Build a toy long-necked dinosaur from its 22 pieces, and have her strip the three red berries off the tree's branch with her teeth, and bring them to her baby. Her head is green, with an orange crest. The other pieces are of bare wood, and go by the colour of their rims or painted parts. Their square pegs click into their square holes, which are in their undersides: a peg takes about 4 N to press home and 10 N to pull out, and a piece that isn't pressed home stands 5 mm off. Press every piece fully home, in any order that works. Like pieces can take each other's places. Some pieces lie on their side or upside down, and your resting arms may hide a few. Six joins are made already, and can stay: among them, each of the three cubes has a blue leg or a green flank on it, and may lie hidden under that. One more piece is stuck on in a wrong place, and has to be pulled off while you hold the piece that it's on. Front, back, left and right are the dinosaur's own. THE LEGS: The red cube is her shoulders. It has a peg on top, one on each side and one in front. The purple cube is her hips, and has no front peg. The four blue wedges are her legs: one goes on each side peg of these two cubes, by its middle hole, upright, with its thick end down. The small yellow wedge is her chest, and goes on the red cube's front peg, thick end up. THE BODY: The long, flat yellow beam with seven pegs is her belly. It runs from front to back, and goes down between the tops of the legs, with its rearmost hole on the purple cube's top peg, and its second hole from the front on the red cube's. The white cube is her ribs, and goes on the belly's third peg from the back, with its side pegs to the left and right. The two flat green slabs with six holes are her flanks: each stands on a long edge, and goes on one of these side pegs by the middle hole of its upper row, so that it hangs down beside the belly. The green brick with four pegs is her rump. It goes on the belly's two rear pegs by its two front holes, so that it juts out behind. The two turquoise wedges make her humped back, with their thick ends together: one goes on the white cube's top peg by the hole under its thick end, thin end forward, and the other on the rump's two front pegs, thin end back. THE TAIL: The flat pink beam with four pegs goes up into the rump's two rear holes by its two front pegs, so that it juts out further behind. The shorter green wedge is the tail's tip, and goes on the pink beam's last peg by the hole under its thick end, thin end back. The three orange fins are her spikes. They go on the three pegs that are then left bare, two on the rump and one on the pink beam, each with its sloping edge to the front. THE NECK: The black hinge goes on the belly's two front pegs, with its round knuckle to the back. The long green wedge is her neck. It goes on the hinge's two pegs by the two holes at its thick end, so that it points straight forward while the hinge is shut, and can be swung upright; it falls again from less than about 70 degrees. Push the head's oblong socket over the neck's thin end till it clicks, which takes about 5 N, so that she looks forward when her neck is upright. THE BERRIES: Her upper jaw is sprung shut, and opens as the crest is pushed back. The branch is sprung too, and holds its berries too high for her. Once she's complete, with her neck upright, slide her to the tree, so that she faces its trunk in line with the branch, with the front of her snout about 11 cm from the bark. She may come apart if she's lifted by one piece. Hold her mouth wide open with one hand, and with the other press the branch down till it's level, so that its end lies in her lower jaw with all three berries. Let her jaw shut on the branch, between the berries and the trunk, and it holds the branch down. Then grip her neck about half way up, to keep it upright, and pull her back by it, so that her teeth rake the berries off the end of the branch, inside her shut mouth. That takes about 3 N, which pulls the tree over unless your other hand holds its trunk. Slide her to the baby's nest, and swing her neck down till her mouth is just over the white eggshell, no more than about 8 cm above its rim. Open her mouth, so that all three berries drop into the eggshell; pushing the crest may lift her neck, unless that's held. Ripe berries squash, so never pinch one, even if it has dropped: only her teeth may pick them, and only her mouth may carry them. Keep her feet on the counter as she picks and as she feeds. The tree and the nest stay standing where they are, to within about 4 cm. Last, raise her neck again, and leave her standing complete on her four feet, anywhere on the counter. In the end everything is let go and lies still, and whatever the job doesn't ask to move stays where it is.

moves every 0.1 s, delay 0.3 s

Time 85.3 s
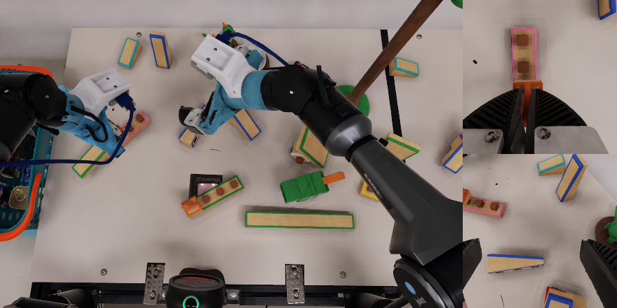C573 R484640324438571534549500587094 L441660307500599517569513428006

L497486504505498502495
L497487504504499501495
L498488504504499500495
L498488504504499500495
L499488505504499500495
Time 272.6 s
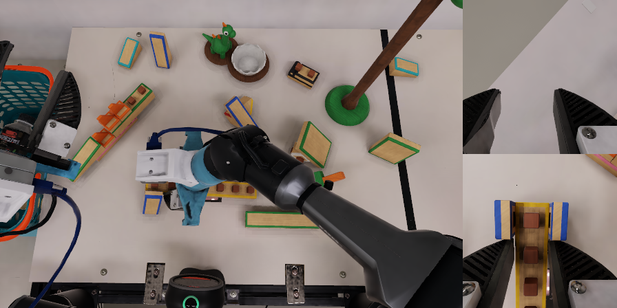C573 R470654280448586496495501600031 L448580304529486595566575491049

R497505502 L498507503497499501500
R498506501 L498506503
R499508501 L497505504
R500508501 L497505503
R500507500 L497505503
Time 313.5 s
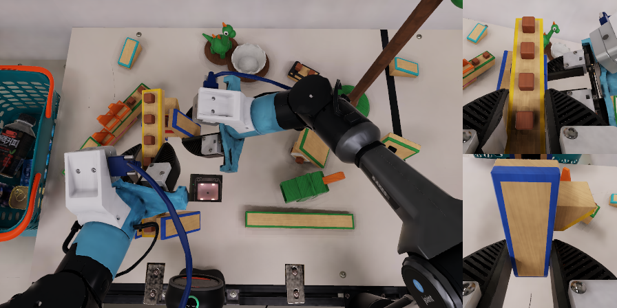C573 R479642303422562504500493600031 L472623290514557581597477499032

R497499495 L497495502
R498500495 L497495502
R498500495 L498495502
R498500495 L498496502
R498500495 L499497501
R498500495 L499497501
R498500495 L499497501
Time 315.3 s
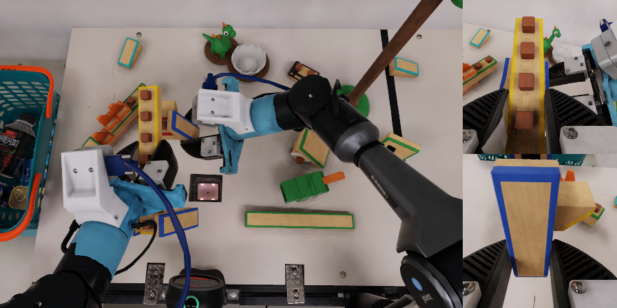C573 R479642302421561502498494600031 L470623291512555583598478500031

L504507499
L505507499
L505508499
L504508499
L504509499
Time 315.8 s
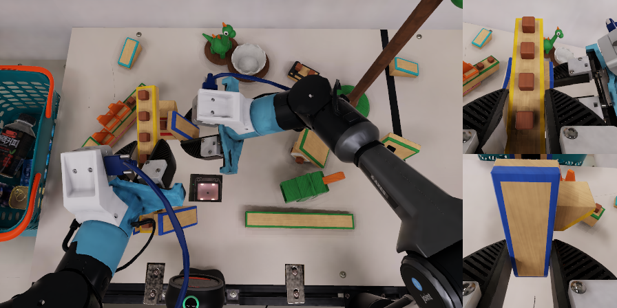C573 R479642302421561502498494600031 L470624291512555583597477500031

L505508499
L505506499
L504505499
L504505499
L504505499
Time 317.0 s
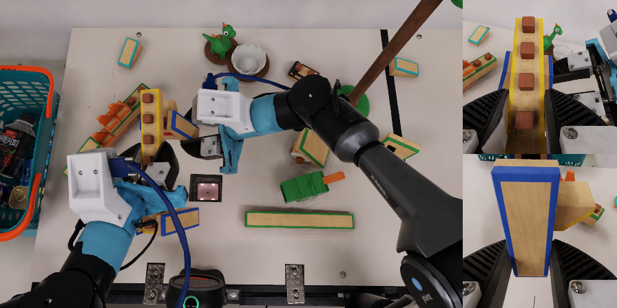C573 R478642302421561502498494600031 L471626291514555583597477499031

hold
L500490499
L499480498
L499481498
L498487498
L497494498
L497496498
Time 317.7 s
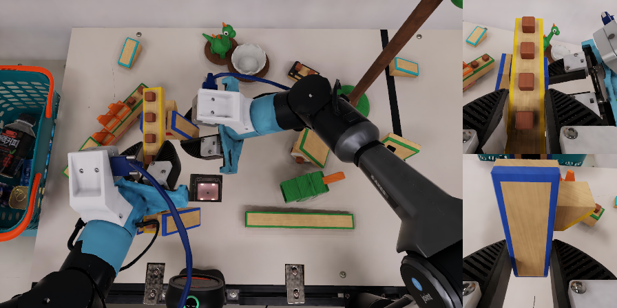C573 R478642302421561502498494600031 L472623291515555582597478498031

L497498498
L498499498
L498500499
L498501499
L498502499
L499502499
L499502499
L499503499
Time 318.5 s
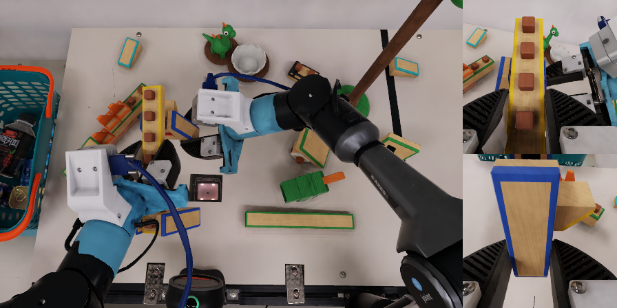C573 R478642302421561502498494600031 L472624291514555582597477498031

L500503499
L500503499
L501503499
L502504499
L503504499
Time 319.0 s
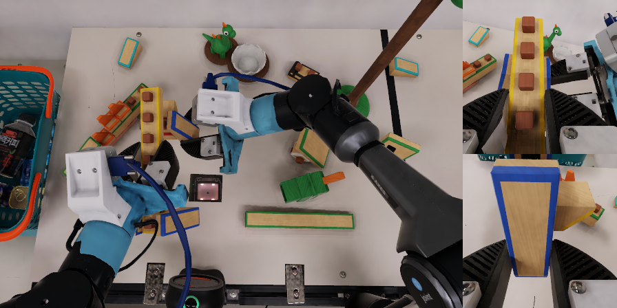C573 R478642302421561502498494600031 L471625291513555582597477500031

L503504499
L503502499
L502501499
L502500499
hold
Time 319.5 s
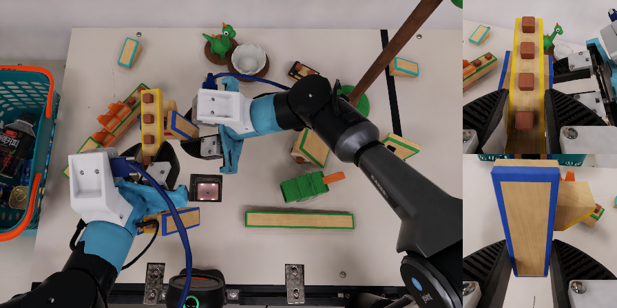C573 R478642302421561502498494600031 L471626291513555583597477500031

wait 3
L500489498
L498479498
L498480499
L496486499
L495494499
L495497499
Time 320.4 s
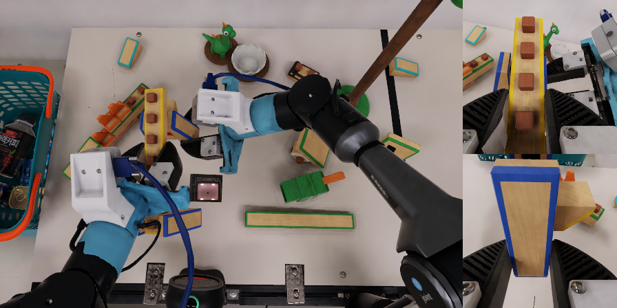C573 R478642302421561502498494600031 L473623291515555582597478497031

L496498499
L496499499
L496501500
L496502500
L496503500
L497502500
L498502500
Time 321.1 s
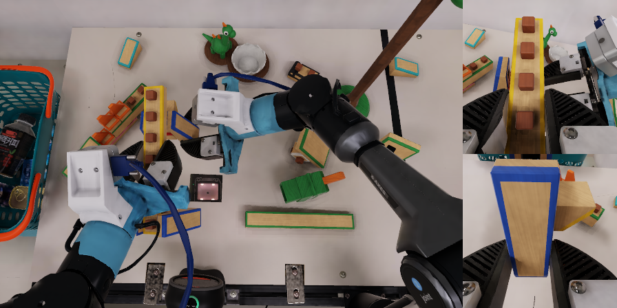C573 R478642302421561502498494600031 L472623291515555582597478497031

L498502501
L498503501
L499503500
L500504500
L500504501
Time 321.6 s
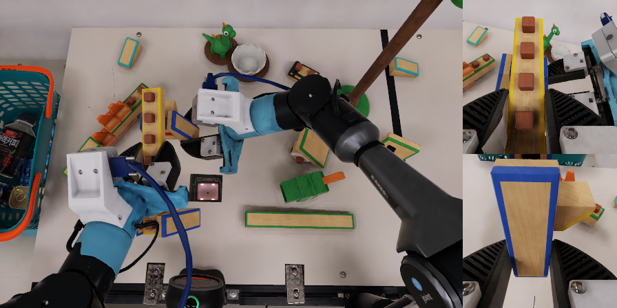C573 R478642302421561502498494600031 L472624291514555582597477499031

L501504500
L501504500500501500490
L501502500
hold
hold
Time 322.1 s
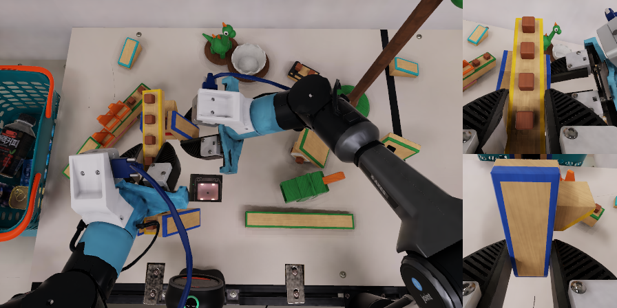C573 R478642302421561502498494600031 L472626291514555582597477499031

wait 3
L499501501
L499502501
L499503501
L499504501
L499504501
L499505501
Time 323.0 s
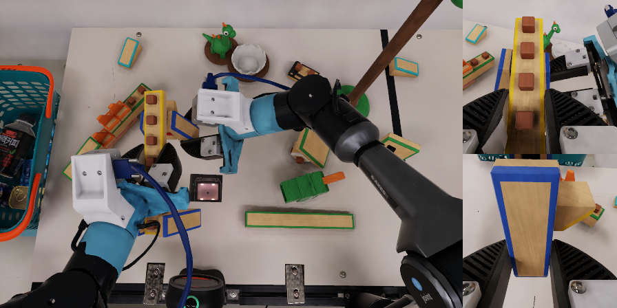C573 R478642302421561502498494600031 L472627291514555582597477498031

L499504500
L498502500
L498501500
L497501500
L497501500
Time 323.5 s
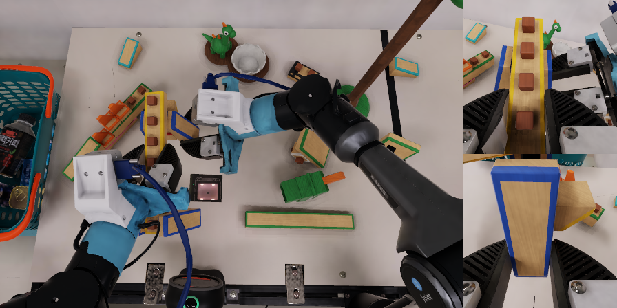C573 R478642302421561502498494600031 L472628291514555582597477498031

L497501500
L497500500500500501490
L498500500
L498500501500500502490
L498500501500499503490
L498500500500499504490
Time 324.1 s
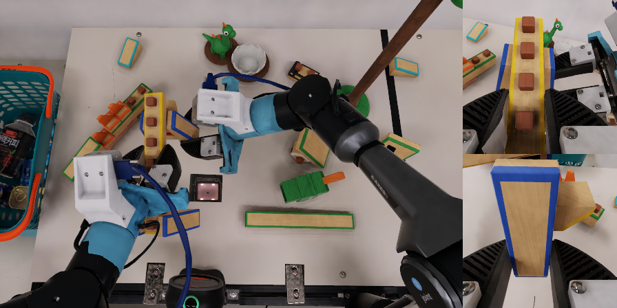C573 R478642302421561502498494600031 L471629291514555582598478498031

L498500500500499504490
L499498500500499504490
L499498500500499504490
L499498500500499504490
L499499500500499504490
L499499499500499503490
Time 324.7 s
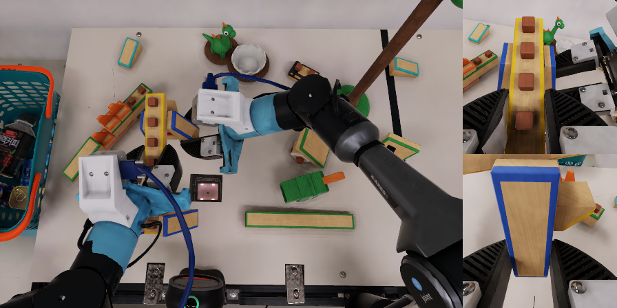C573 R478642302421561502498494600031 L471630291512556582598483498031

L498499499500499503490
L498499499500499504490
L498499500500499504490
L499500500500499503490
L500501499
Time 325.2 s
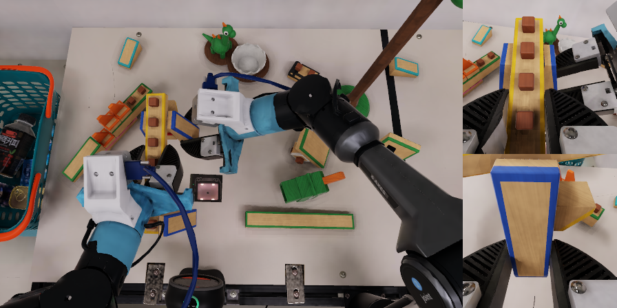C573 R478642302421561502498494600031 L471630291509556582599487498031

L500501499
L500502499
hold
hold
hold
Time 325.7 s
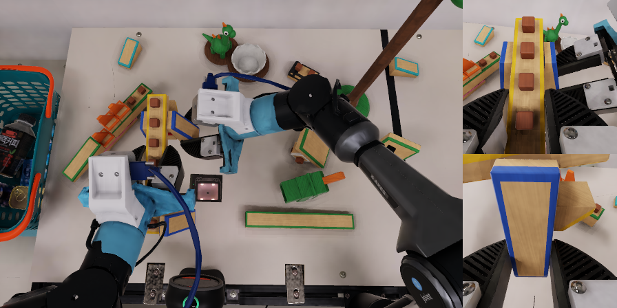C573 R478642302421561502498494600031 L471631291508556582599489498031

hold
hold
hold
L500501500
L500503501
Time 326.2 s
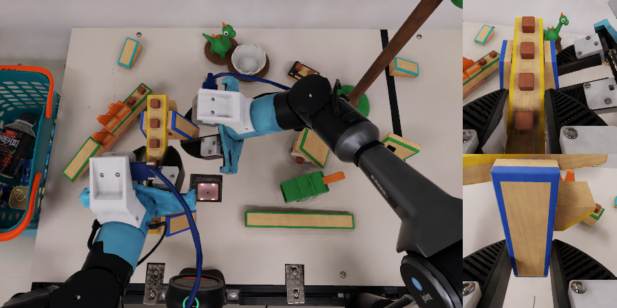C573 R478642302421561502498494600031 L471631291507556582599489498031

L500504501
L500505501
L501506500
L501507500
L501508500
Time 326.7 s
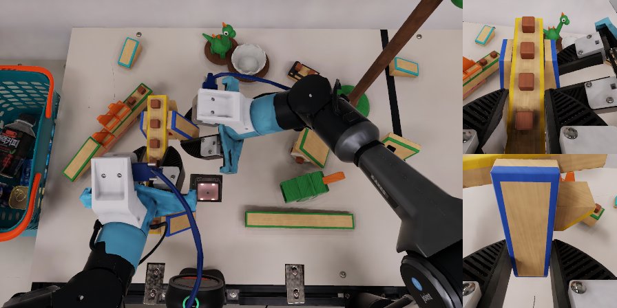C573 R478642302421561502498494600031 L471632291507556583600491498031

L501508500
L501505501
L500503502
L500502503
L500502504
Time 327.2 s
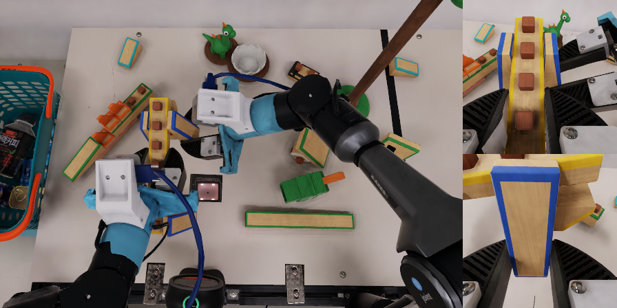C573 R478642302421561502498494600031 L471634291507556583600491498031

L500501504
L500501504
L500501505
L501501505
L501500505
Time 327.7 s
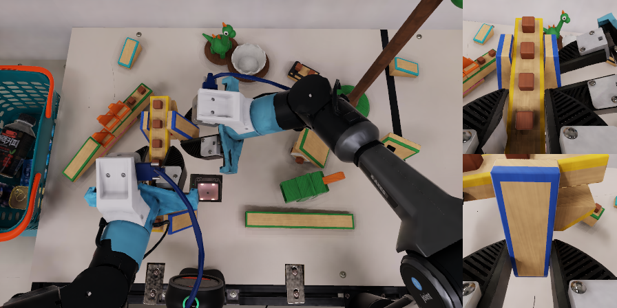C573 R479642302421561502498495600031 L471634292507555583599490498031

L501499505
L501499504
L500499503
L500499502
L500499502
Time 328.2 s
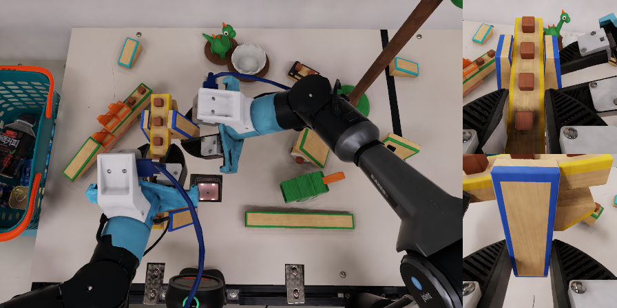C573 R479642303421561502499495600031 L472634294507556583599490498031

L500498502496500500490
L500497502493500500490
L500497501491501500490
R499500498 L499497499489501499490
R499500498 L499496498489501499490
R499500498 L499496497488501498490
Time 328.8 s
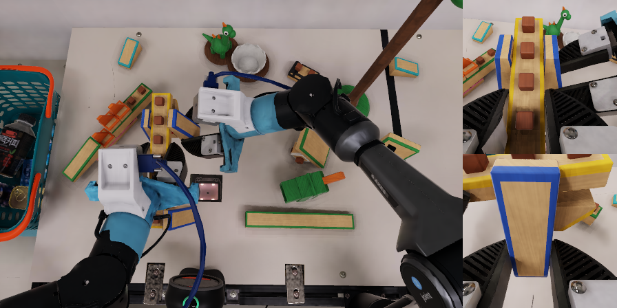C573 R479642303421561503499494600031 L472634294507560580600492498031

R499497499 L499502497491500498490
R498493500501500501490 L499508496495500498490
R497485502503501503490 L498514496496499499490
R495477504504501504490 L497519494495499501490
R494471505505501505490 L496523494494498502490
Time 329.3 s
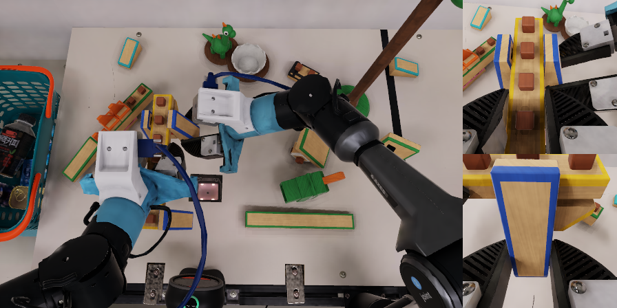C573 R479642303421562502499495600031 L471634293507569572600493497031

R493465506506502507490 L495526493493498502490
R493464506506502507490 L495527492492498503490
R492461506505502508490 L494529492492498504490
R492462505504502508490 L494527492492498504490
R492463504503503508490 L494525492493498503490
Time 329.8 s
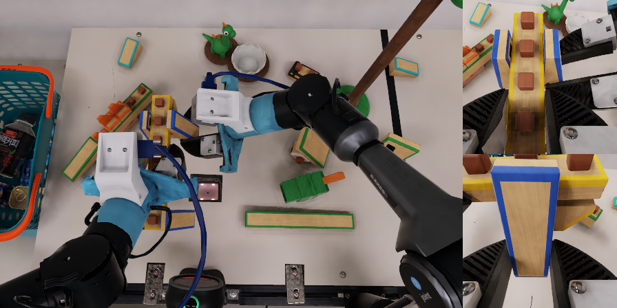C573 R478642303421562503497491600031 L471635293507569572600492498031

R493464503502503508490 L494524492493499503490
R493465503501503508490 L494524492493499503490
R493465503501503508490 L494524492493499503490
R493465503501503508490 L494524492493499503490
R495474501500503506490 L495518494495499502490
R497482500499503504490 L496512496496499501490
R498489499498503503490 L497509497497499501490
R499493498497502502490 L498508497497499501490
R500496498496502501490 L498506498498500500490
R500497498496503501490 L498506498
R500499497496503501490 L498503498
R501501497495502500490 L498500499
R502503497495502500490 L498498499499500499490
R502505496495502500490 L498495499
R502507496495502499490 L499493500
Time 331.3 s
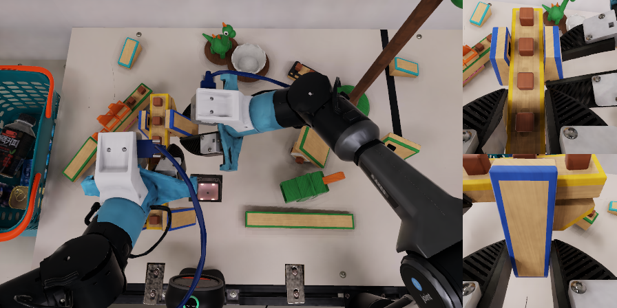C573 R478641303421561504496490599031 L471635293507570571600492498031

R502507497495502499490 L499494500
R503507497496502499490 L499495500
R503508498496502499490 L499496501
R503508498496502499490 L499496501
R503508498496502499490 L499496501
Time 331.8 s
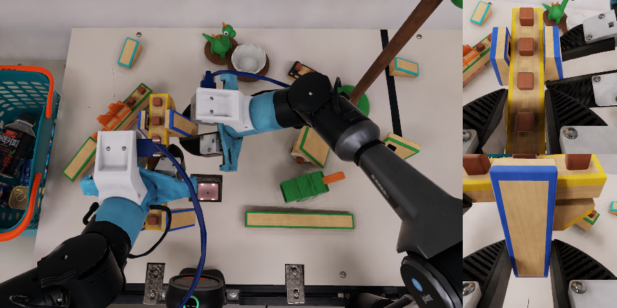C573 R478640303421561503497490599031 L471634292507570571600492498031

R503508498496502499490 L499496501
R503508498496502499490 L499496501
R503507498496502499490 L500496500
R503506499497502499490 L500496500
R503506499 L500496501
R502506500 L500496501
R502505500 L500496501
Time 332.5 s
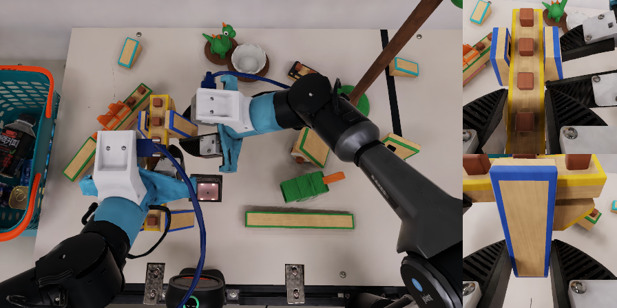C573 R478641303420561503497492600031 L471634292507571570600493498031

R502505501 L500496502
R502505501 L500496502
R502505501 L500496502
R503505501 L500496502
R502505501 L500496502
R502505501 L501497501
R502505501 L501497501
R502505501 L500498501
R501500501500500499490 L500503500496500498490
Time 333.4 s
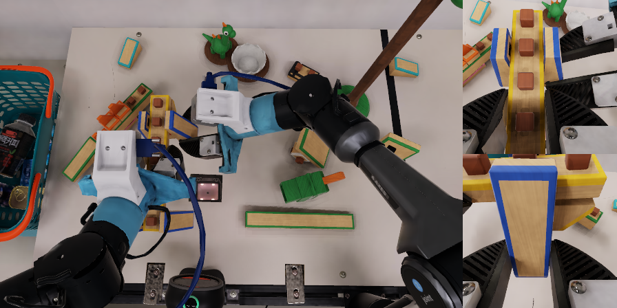C573 R478641302420560502498493600031 L471634292507571570600493497031

R500494502501501500490 L499509498492500499490
R498484504503501503490 L498516496491500500490
R495474506506500505490 L497524493491499502490
R493466506508499506490 L497529491491498504490
R491459506509499508490 L495534489490498505490
R490455506510499508490 L494537488490498506490
R489451505510499509490 L493539487489498507490
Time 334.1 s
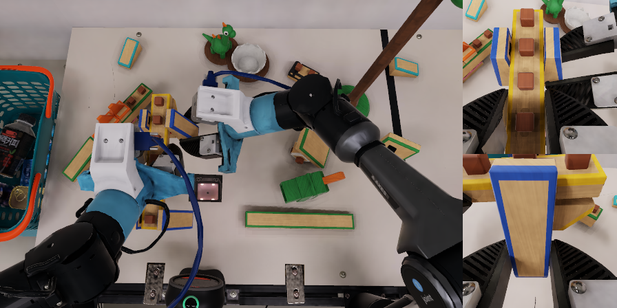C573 R478641303421561503500496600031 L471634292509574567600491496031

R489452504509499509490 L493538487489498507490
R489454504508499509490 L493536487490498506490
R489454503507499510490 L493536487490498507490
R488455503507499510490 L493536486490498507490
R488455502507499510490 L492536486490498507490
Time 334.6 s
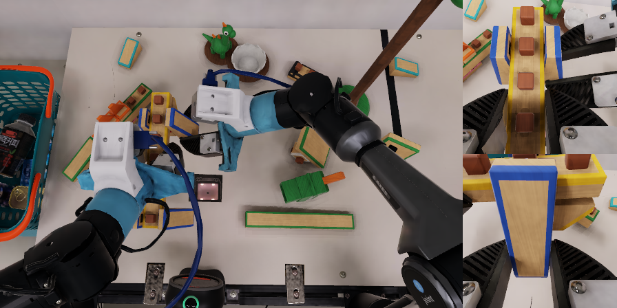C573 R478640303421561504499493600031 L471634293510574567599490496031

R489455502507499510490 L492536487490498507490
R492467501505500507490 L493527489492498505490
R494477500503500505490 L494520491494498504490
R495483499502500504490 L495516493495499503490
R496488499501500503490 L496514494496499503490
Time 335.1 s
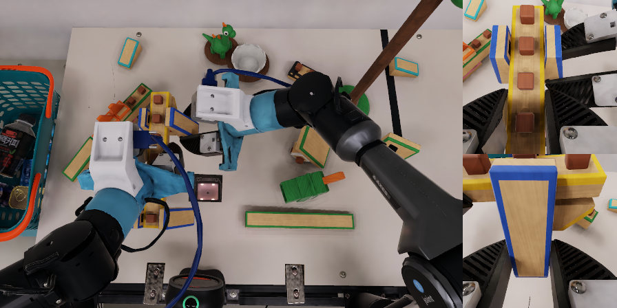C573 R478640304421561504499492600031 L471634293510574567599490497031

R497492499501500502490 L497512495496499503490
R497492500 L497511495497499502490
R498495499501500502490 L497508496497499502490
R498497499500499501490 L497505497498499502490
R499499499 L497502497
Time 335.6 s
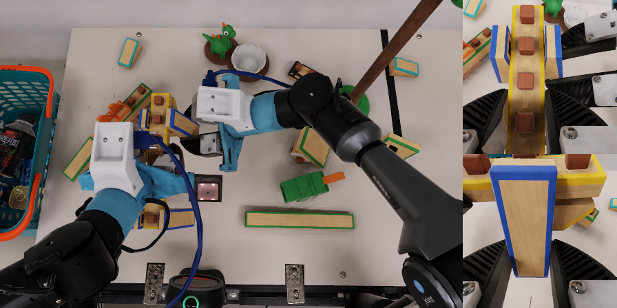C573 R479640303421561504499493600031 L471634292510574566599489497031

R499500499500499500490 L498499498499499501490
R500503499 L498497498
R501506499499499499490 L498495499500499500490
R501506499 L498495499
R502506499 L499497499
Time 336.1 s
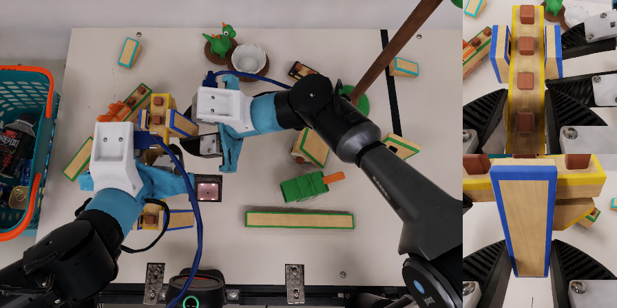C573 R478640303420561503499493600031 L471634292510575566599490497031

R502506500 L499497500
R502506500 L499497500
R502506500 L499497500
R502506500 L499497499
R502506500 L499497499
R501506499 L499497500
R501506499 L499497500
R501505500 L499497500
R501505500 L499497500
R501505500 L499497500
R501505500 L499498500
R501505500 L499498501
R501505500 L499498501
